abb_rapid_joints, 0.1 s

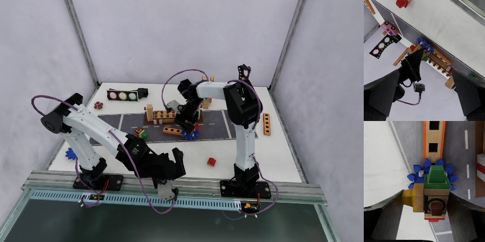R joints 37 106 79 -49 -14 -41, 283 -65 67, 4 34 -94, 99 -16 -2, 63. L joints -108 82 53 -36 -40 65, 36 -11 137, 50 -50 -70, -8 78 -62, 87. Camera -459 -83 819, 72 5 -69, 6 -100 -1
T_ROB_R: MoveAbsJ [37.3,105.6,78.7,-48.6,-14.2,-41.2], vmax, fine, tool0;
T_ROB_R: g_MoveTo 63.4;
T_ROB_L: MoveAbsJ [-108.2,82.2,53.0,-36.1,-39.7,65.5], vmax, fine, tool0;
T_ROB_L: g_MoveTo 87.3;

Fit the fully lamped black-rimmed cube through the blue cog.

T_ROB_R: g_MoveTo 22.1;
T_ROB_L: MoveAbsJ [-108.1,82.1,52.4,-36.5,-40.0,66.1], vmax, fine, tool0;
T_ROB_L: g_MoveTo 87.2;
